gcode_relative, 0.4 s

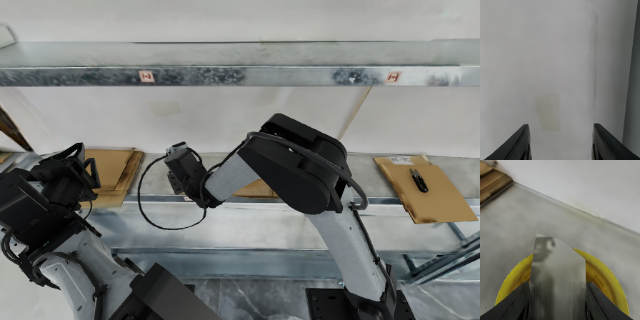R 352 216 56, 74 48 -46, 55 -84 1, 39. L 229 369 238, 98 18 0, 0 1 100, 43. Camera -94 12 547, 71 3 -70, 3 -100 -1

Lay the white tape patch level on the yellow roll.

T1 G91 G1 X0.0 Y-0.2 Z-9.6 A-0.2 B0.1 C0.0 S34.9
T2 G91 G1 X0.0 Y0.0 Z0.0 A0.0 B0.0 C0.0 S44.0
